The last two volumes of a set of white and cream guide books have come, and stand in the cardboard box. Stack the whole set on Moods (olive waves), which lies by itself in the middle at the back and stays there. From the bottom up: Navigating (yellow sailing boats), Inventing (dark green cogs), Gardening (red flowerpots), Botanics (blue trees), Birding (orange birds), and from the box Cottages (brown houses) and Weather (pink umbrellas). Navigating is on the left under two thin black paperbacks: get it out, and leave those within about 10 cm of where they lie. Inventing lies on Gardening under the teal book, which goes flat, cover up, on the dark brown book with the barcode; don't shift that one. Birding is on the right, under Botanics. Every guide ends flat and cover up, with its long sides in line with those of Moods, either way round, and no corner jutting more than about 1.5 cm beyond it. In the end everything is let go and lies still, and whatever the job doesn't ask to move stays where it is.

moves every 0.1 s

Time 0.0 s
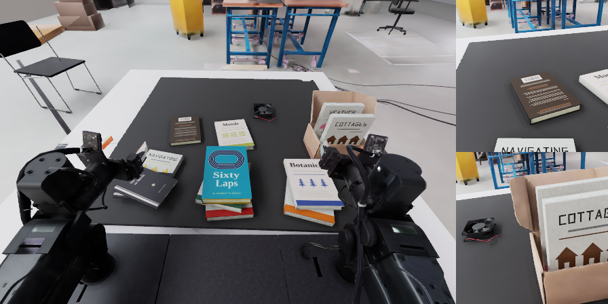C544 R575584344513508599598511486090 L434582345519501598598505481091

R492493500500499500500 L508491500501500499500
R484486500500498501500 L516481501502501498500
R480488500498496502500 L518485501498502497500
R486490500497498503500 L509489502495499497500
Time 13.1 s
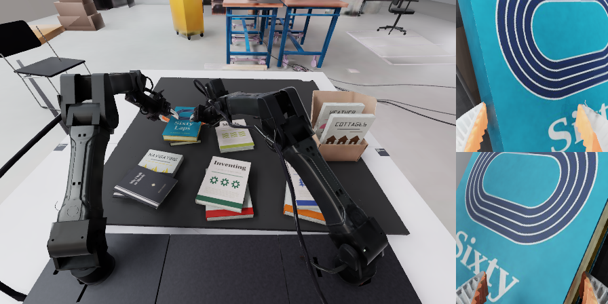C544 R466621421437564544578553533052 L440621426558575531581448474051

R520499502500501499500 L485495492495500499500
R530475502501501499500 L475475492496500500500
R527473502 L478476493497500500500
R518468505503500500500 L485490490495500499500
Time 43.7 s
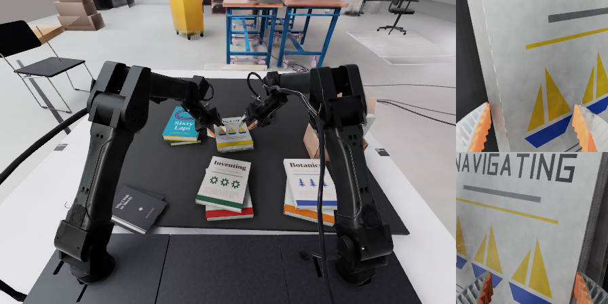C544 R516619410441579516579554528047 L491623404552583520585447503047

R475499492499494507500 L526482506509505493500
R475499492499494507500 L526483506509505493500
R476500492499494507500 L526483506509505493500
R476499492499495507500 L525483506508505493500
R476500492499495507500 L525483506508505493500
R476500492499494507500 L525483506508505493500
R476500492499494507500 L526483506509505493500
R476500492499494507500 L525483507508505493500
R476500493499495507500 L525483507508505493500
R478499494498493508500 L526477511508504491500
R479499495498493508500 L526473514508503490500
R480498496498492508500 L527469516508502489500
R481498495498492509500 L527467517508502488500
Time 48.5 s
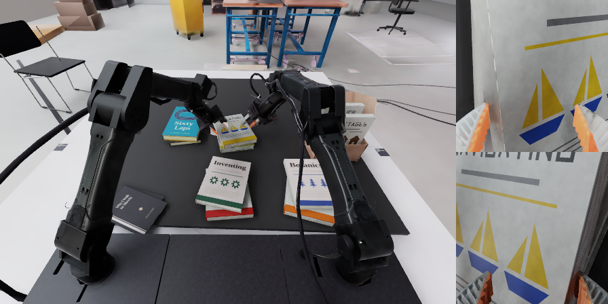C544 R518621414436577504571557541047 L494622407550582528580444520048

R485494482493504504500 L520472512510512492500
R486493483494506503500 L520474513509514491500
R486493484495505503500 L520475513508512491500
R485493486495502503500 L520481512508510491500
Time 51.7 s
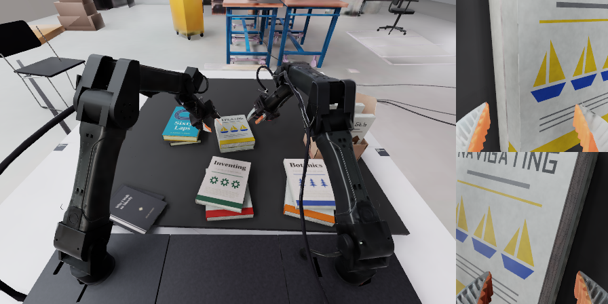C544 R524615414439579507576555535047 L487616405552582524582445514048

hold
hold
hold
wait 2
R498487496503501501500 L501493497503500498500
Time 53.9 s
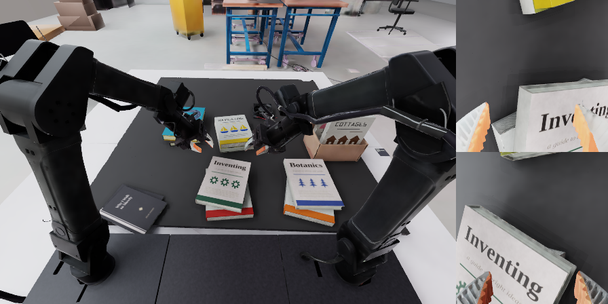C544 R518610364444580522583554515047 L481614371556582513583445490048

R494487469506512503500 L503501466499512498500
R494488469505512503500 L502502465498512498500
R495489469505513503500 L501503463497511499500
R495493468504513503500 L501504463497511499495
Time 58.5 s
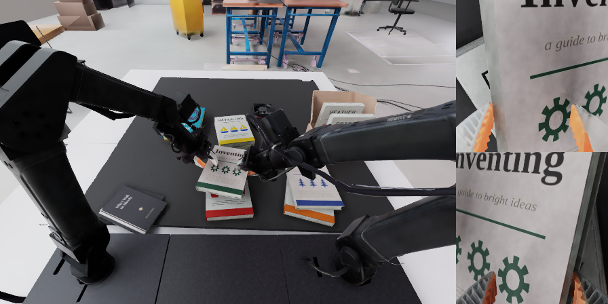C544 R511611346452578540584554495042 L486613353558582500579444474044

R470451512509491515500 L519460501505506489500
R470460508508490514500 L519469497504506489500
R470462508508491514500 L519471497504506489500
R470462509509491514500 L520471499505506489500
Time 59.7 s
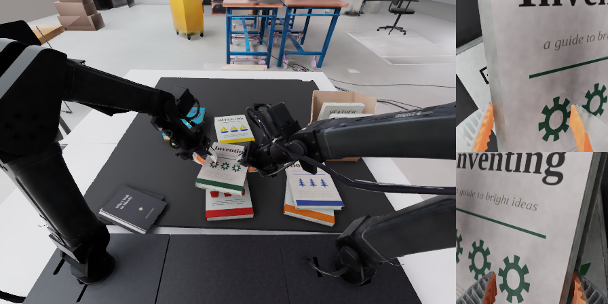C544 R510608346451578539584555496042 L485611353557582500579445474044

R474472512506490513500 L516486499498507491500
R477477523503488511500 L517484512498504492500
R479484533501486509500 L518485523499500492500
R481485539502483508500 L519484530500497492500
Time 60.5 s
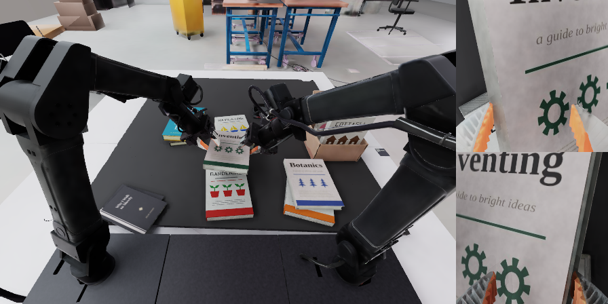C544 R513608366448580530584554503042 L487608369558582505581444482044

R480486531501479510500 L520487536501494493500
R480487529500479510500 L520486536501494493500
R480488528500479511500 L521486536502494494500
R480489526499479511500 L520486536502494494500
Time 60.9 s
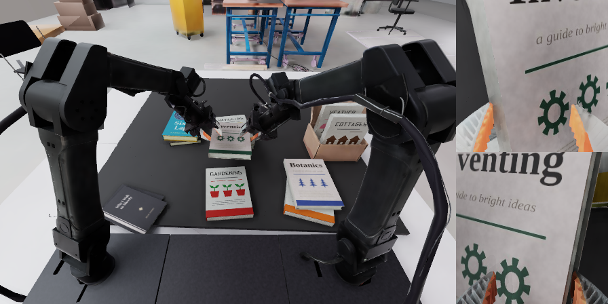C544 R515607381445580525583554512042 L489607381557581511582444489044

R480491523497479511500 L520486536502494494500
R480492521496480511500 L520487536502494494500
R480493519495481511500 L520487537503493495500
R480495517494481511500 L519489536503493495500
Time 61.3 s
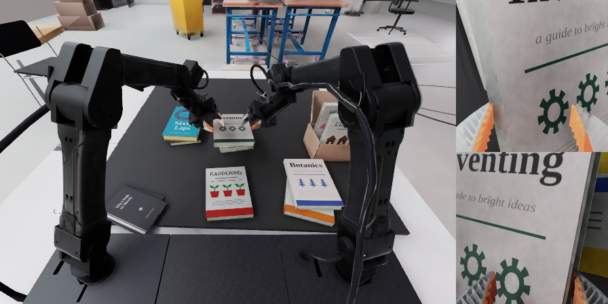C544 R516606395443579520582554520042 L490606392556581517583444497044

R480497513493482510500 L518490534503494495500
R479497502493484511500 L517491526503496495500
R479501495492486511500 L516494522503497496500
R479502491491487511500 L515495520503497496500
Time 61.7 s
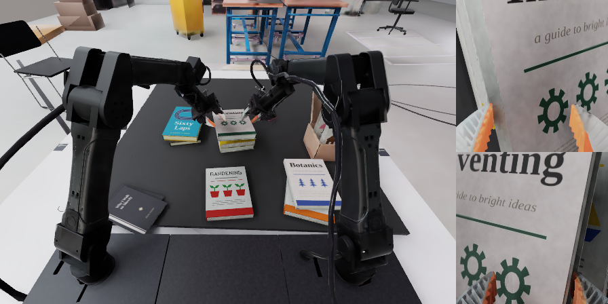C544 R517607404442580516580553527042 L492606399555581520583444503044

R479503494491488510500 L515495522504498496500
R479503492492489511500 L515496521504498496500
R478503489491489511500 L514495518504499496500
R478502484491490511500 L513493514505500496500
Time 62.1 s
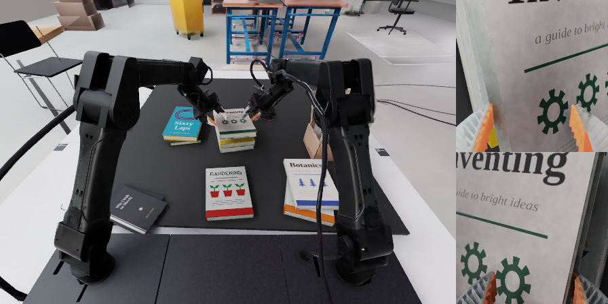C544 R518608408441580514579553530042 L492607402554582521583444506044

R477502485491491511500 L513493514505501496500
R478504484492492511500 L514494514506501496500
R478505486492493511500 L514496516506502495500
R478506486492493511500 L514497516506502495500
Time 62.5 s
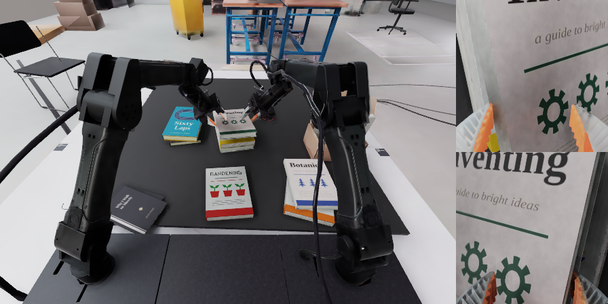C544 R518609409441580512579554531042 L492609404553582521583444508044

R478504486492493511500 L515494516507502495500
R477501485492493511500 L514491515507502495500
R478499483492494511500 L514488513507502495500
R478498483493494511500 L514488513507502495500
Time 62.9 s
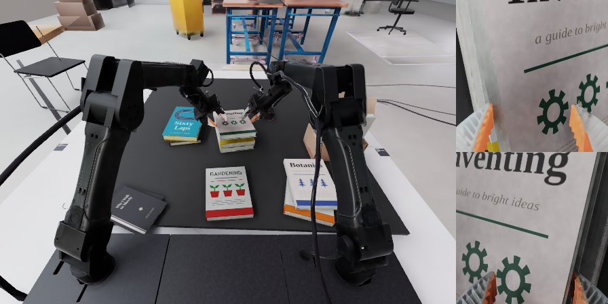C544 R518610410441580512578554531042 L492610404553582521583444508044

R478499482492494510500 L514488512507502495500
R477499482492494510500 L514489512507502495500
R478499482492494510500 L514489511507502495500
R478499482493494510500 L514489510507502495500
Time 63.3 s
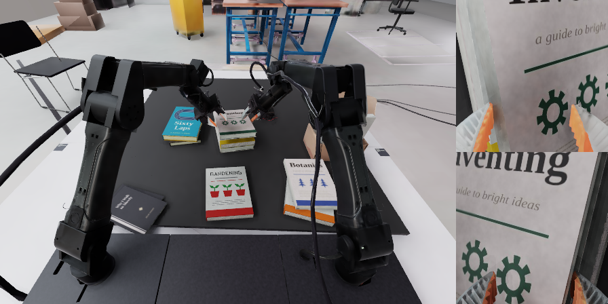C544 R518610410441580512578554531042 L492610405553582521583444508044

R478499482493494510500 L514489510507502495500
R479505487494494511500 L514494516508502494500
R480510492495494511500 L515500522510501493500
R480516495495494511500 L516505524510501493500
R480519496495494511500 L516508524509502493500
R481516492494494510500 L512508518506501495500
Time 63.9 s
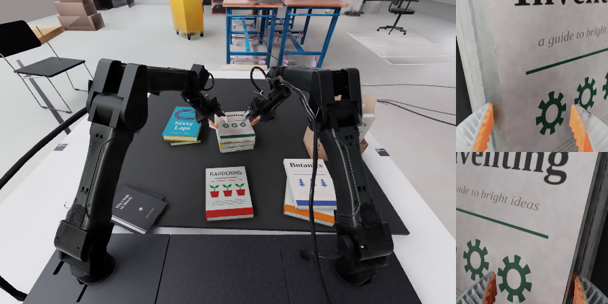C544 R518615412440579511578555530042 L493615408554582522582444508044

R483513488494495508500 L509506513505501497500
R492514490494497504500 L501503511504499499500
R501517492494499501500 L493508509502497502500
R510519495494501500500 L484510508501496504500
R519520498495502498500 L475513507500495506500
R524500501497501498500 L474495500499497503500
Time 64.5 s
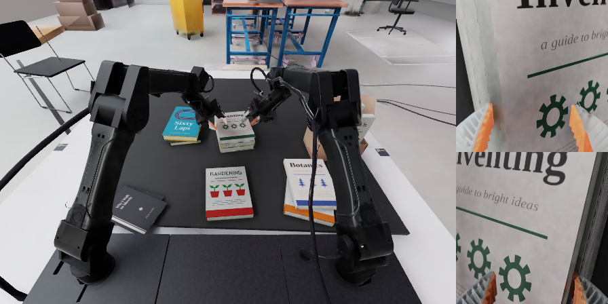C544 R518616412439579512578555531042 L492616408554581522582444508044

R525479503499500499500 L476477491498500500500
R523481502 L478478489
R518494495496500499500 L481481490
R512514487491500498500 L485488492499500503500
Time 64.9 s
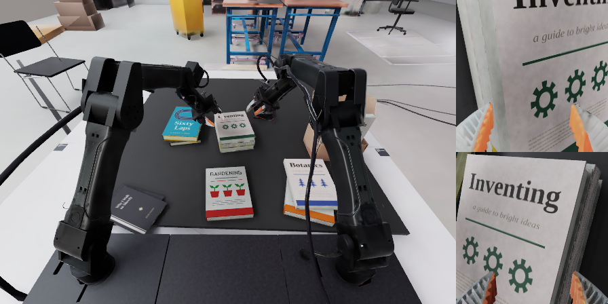C544 R522606417439577518577553535042 L490612408557580521580441507044

R510518486490500498500 L486497493499499504500
R509517488491501499500 L485501494498498505500
R509517490492501499500 L485501495498498505500
R507516492493501499500 L486498498499498504500
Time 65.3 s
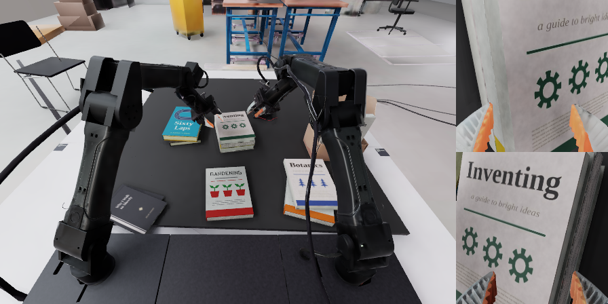C544 R523607414439578514577554533042 L489611406556581519581442508044

R506514494494501499500 L488497500501498504500
R505511496496501499500 L492498501501498503500
R503506498 L497500500
L500503500
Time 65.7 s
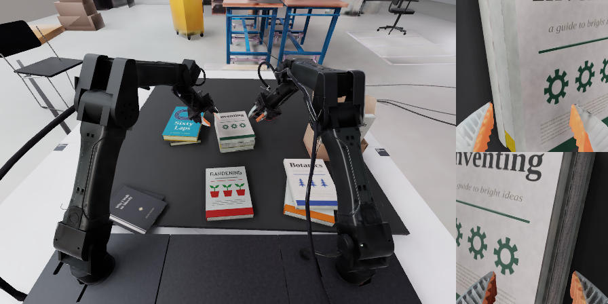C544 R525611413440579510578555530042 L486610406553582521582444509044

R500498501 L501503500
R500497501 L501502500
R500497501 L502501500
R500497502 L502501500
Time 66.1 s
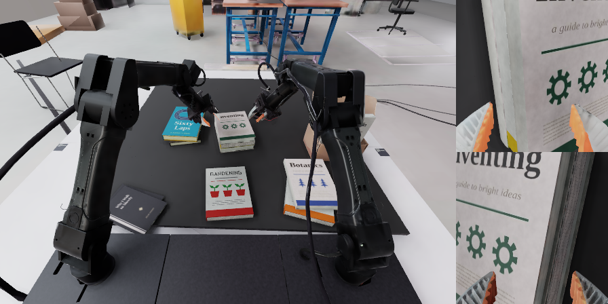C544 R525611413440579510578555529042 L486610406553582521583445509044

R500496502 L501501500
R500496502
R500496502
R500496502
R500496502
R500496501
R500497501
R500497501
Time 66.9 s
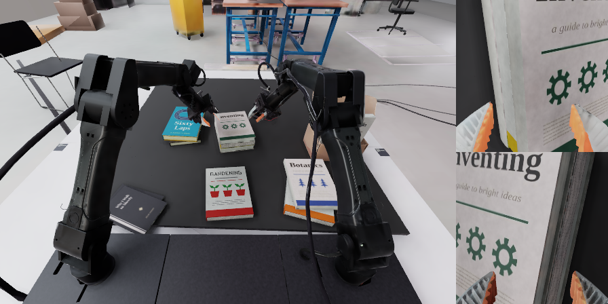C544 R524611413440579510578555530042 L486610406553582521583445509044

R500497501
R500497500
R500497500
R500482500502500500500 L501496496502501499500
R499467500504500501500 L502492491504501498500
R499459501505500501500 L501488489505501498500
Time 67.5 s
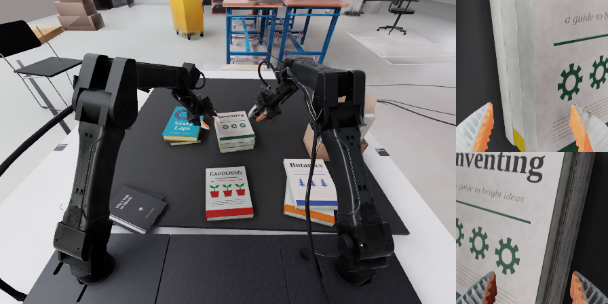C544 R525609413440579511578555530042 L485613403552583520583445510044

R498457491506500501500 L501483484507501497500
R497463480504501501500 L503482479507501497500
R496480467 L503488471506502497500
R495493467503502501500 L504492470505502498500
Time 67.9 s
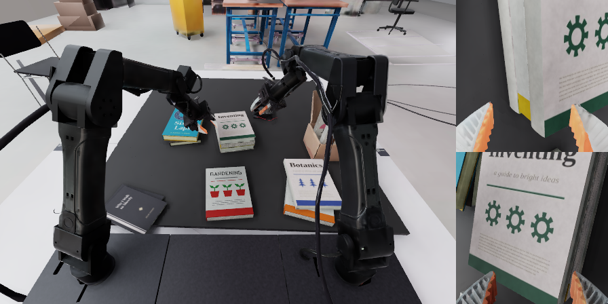C544 R525599405440579514578554531042 L484611394553582521583444508044

R493506467503503501500 L504495471505502498500
R491511470504503501500 L503495471505502498500
R491511473505503501500 L502495471505502498500
R491509475506503501500 L502495471505502498500
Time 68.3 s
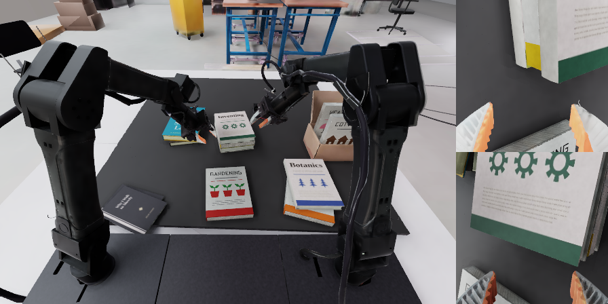C544 R524603390440579514579554530042 L484613382554582520582444506044

R492508475506503501500 L502495472504502498500
R492508474506503502500 L502497471504502498500
R492509473506503502500 L501498470504501499500
R492509473505503502500 L501499469504501499500
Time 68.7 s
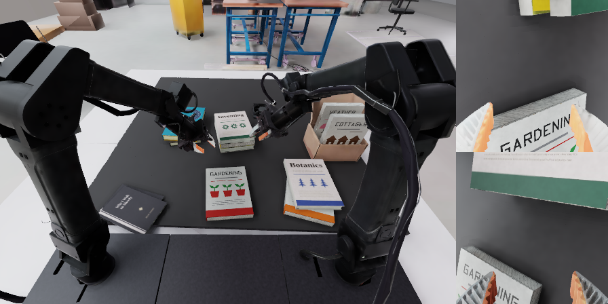C544 R522608377440578517579554530042 L483614370555581519582443503044

R491509473505503502500 L501498470504501499500
R491509473504504501500 L501498471504501499500
R492510472504504501500 L500499471503501499500
R492510472504504501500 L500501470503501499500
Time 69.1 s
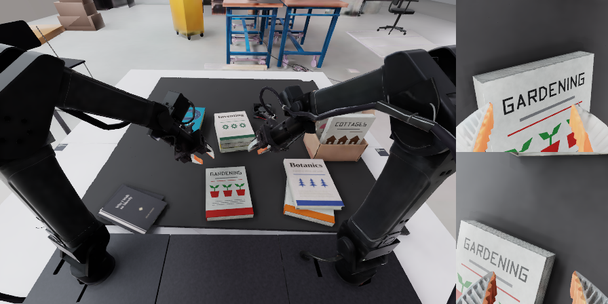C544 R521611364440578519579553529042 L483615358556581518582442501044

R493511472504504502500 L499501470503501499500
R493512471503504502500 L499502469503500500500
R493511471503504502500 L499503470503500500500
R492511472503504502500 L499504470
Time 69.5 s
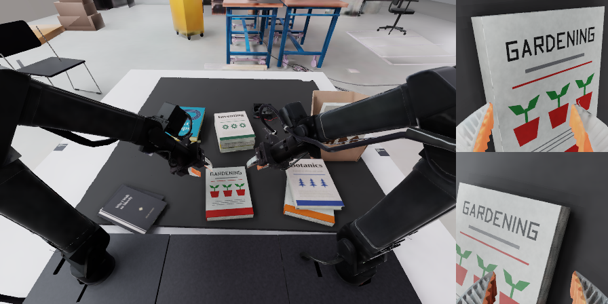C544 R519616351440577521579553529042 L482616346557580517582442499044

R493512474502504502500 L499510476502500500500
R494512478502504501500 L499514482
R495511483501505501500 L499515488501500500500
R496506493501504501500 L500510495
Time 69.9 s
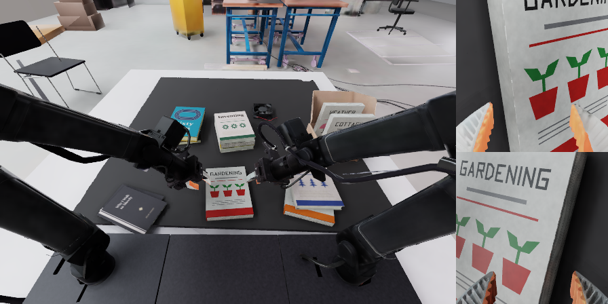C544 R518620341441577522580553528042 L481621338557581515582443499044

R495507499501504501500 L504507500
R494509501500503500500 L506508503502499500500
R493513498 L506512501
R494515498 L504514500499499502500
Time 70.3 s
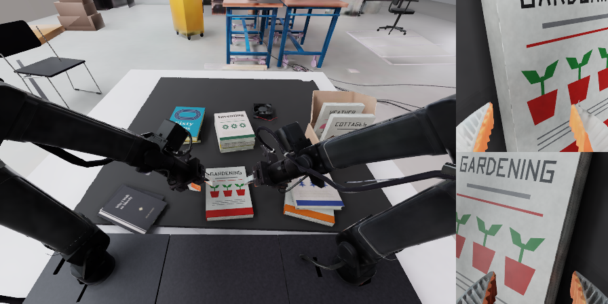C544 R516622340441577523580553528042 L483623338557580516582442498044

R495515499498502499500 L503513500
R495513499 L503512500
R495512499 L503512500499499502500
R496512498498502499500 L502512500
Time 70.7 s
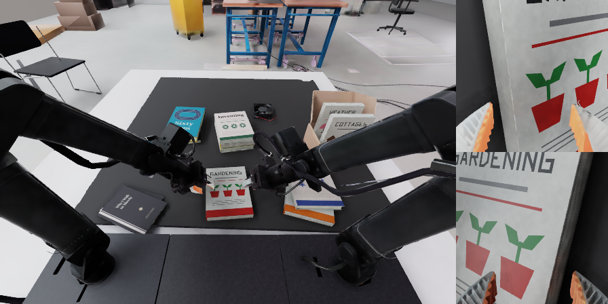C544 R515625339441577523580553527042 L484626337557581515582443499044

R497511499498502499500 L502510500
R498509500 L501507501
R498507501 L501505501
R499507500 L500505501
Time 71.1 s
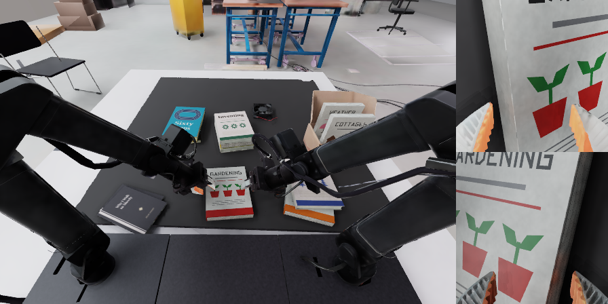C544 R515626339441578523581553526042 L484626337557581516582443499044

R499507500 L499505500
R499506500 L499505500
R500505499 L499505500
R500502500 L499503499
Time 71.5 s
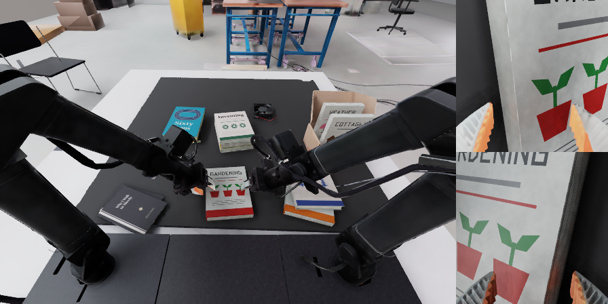C544 R515627339442578523581553525042 L484627337556582516583444500044

hold
hold
hold
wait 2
R492499503501499501500 L509498505501501499500
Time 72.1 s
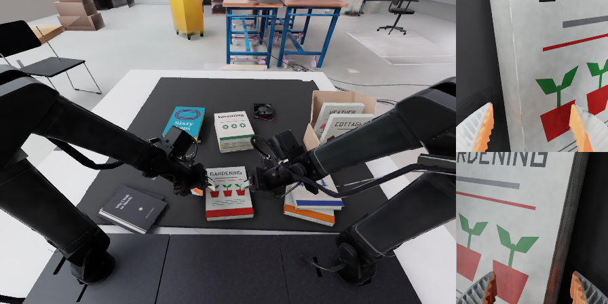C544 R514627339442578523581553525042 L484628337555582515583444500044

R483497507 L518496510502501498500
R480493507502498503500 L522492512503502496500
R480486509504498506500 L522486514505502494500
R478476511506496510500 L525475516508503489500
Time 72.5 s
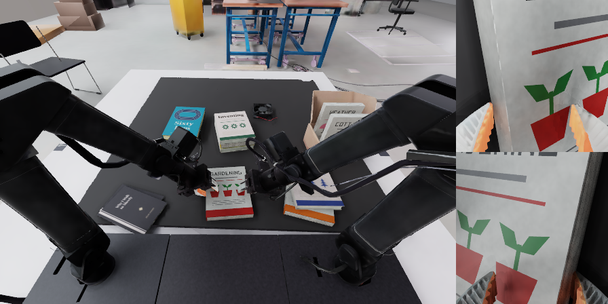C544 R512629338443579521582552524042 L486629337555582514583445500044

R471467511509493514500 L532465518510505485500
R471462515510493515500 L532461520511505485500
R471457519512494515500 L532456523512505485500
R471450520512494515500 L532450524512505485500
R472444522512494515500 L531444525512505484500
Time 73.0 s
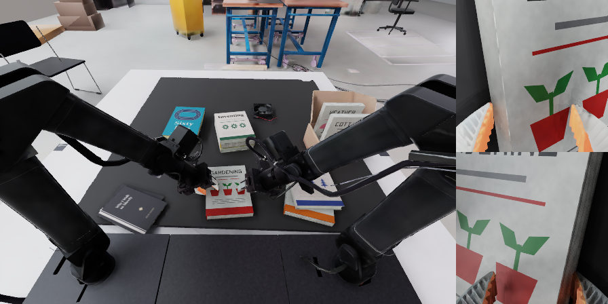C544 R512628339443579522582552524042 L486628338554583515584446500044

R473436522511493515500 L530436525511505484500
R473431521510493515500 L529431524511505484500
R474426519510491515500 L529426523510506484500
R474438513509491515500 L529436518510507484500
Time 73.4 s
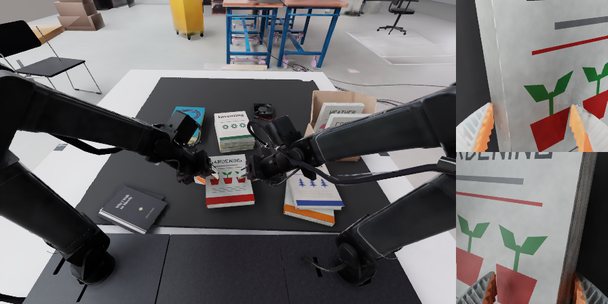C544 R512618344443578526582552523042 L487618343554582518584445501044

R474436510508490515500 L529435516509508484500
R474447505507489514500 L528445511508509484500
R474452504507489514500 L528450510508509484500
R473459503507489515500 L528456509509509484500
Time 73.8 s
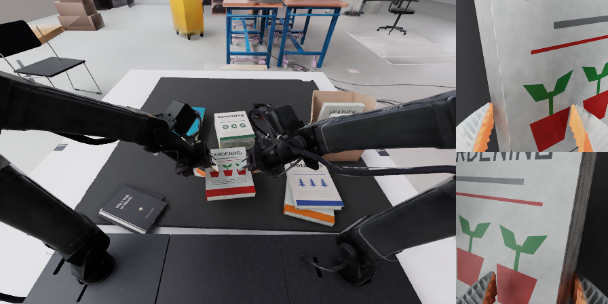C544 R512612346443578526582552524042 L487613344554582518584445501044

R474463502507489515500 L529460508508509484500
R474463503507489515500 L529460508509508484500
R473462503508489515500 L528462508508508484500
R472462503508489515500 L527465506507507484500
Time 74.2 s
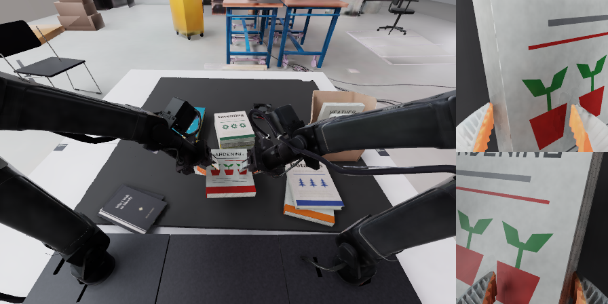C544 R513613345444579525582552523042 L487611345555582519583444499044

R471461504508489516500 L526467506507507485500
R471461504508490516500 L526467506507507485500
R472459502507488516500 L526466504505509484500
R472457500506486517500 L526465503503510483500
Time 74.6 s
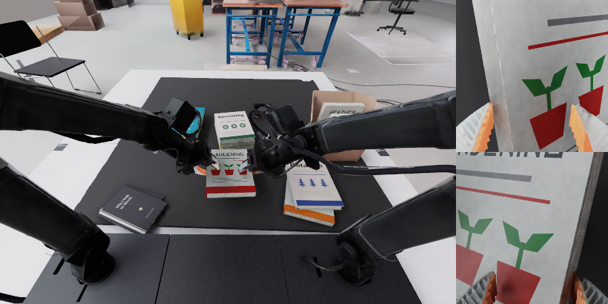C544 R513613345444579525583552523042 L487611344555581518583444499044

R473457509503486516500 L526465512501509485500
R473457519502486515500 L526468523500508487500
R473458528502486515500 L526470532501507488500
R474461529503485515500 L526474533501507489500
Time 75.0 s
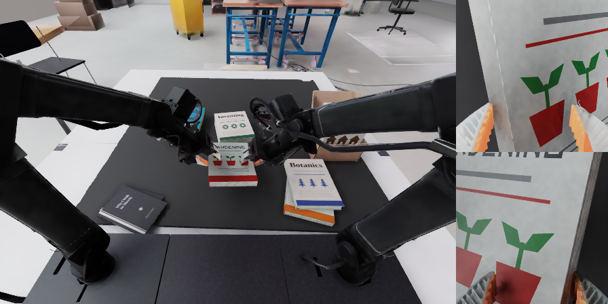C544 R514610353444580523583552521042 L489607352557581517582442500044

R473462528503484516500 L526475532501507489500
R473463528504484516500 L526475532502507488500
R472464529504484516500 L525476533502507488500
R472465527503484516500 L525478532502507488500
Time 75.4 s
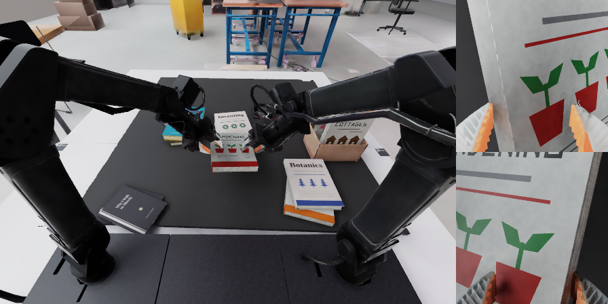C544 R515608365444580521582552523042 L490605364556581518582443501044

R472465527503485516500 L525478533501507489500
R472465527503485516500 L526478533501507489500
R472466526503485516500 L526479532501507489500
R472466525502485515500 L526480531501506489500
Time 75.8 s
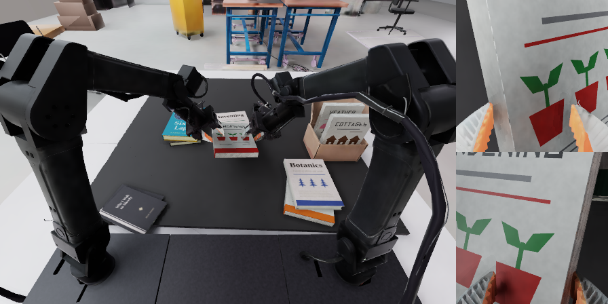C544 R516606376444580521582552524042 L491604375556581518582443502044

R472467524502485515500 L525481530501506489500
R472468523501486515500 L526482529500506490500
R472469522501486515500 L525482529500507490500
R472469522500486515500 L525483528500507490500
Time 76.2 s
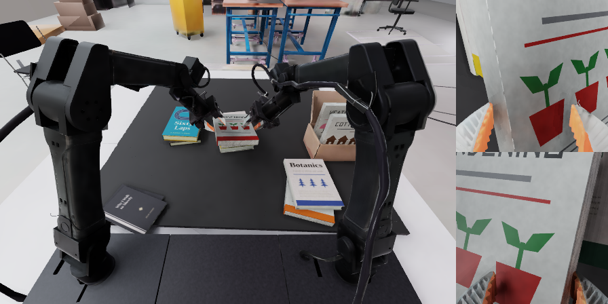C544 R518604391443580520582551526042 L492602388555581520582443504044

R472471521500486515500 L525485527500506490500
R472473518500486515500 L524487524499506491500
R472475507499487515500 L524490515499507491500
R472478502499488514500 L523493510498507491500
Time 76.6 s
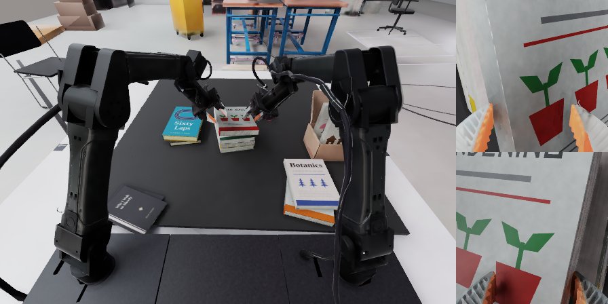C544 R518604401443580519581552528042 L493601398555581521582443504044

R471480499499488514500 L522495507498507491500
R471480501500488514500 L522495509499506491500
R471480501500488514500 L522495509500506491500
R471479498500489514500 L521494506500506491500
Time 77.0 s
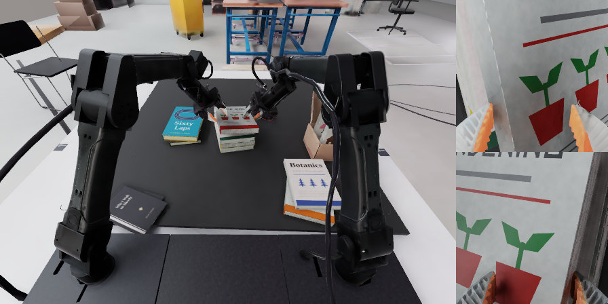C544 R519605405443580518581552528042 L493602401555581520582443506044

R471479496500489514500 L521494504500507491500
R471481494500490514500 L521495503500507491500
R471482495500490514500 L521497503501507491500
R470483495500490514500 L521498503501507490500
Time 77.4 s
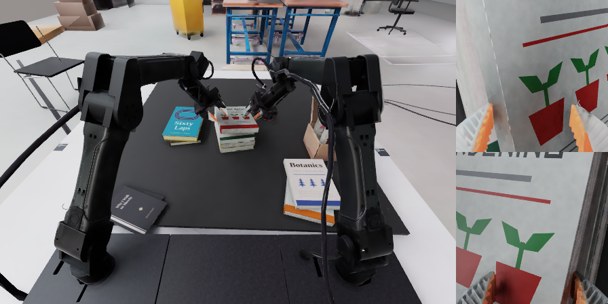C544 R519607407443580517581552528042 L493604404555581519582443506044

R470481494501490514500 L521496502501506490500
R471478493501490514500 L521493502502506490500
R471475492502490514500 L522490501502507490500
R471474492502490514500 L522490501502507490500
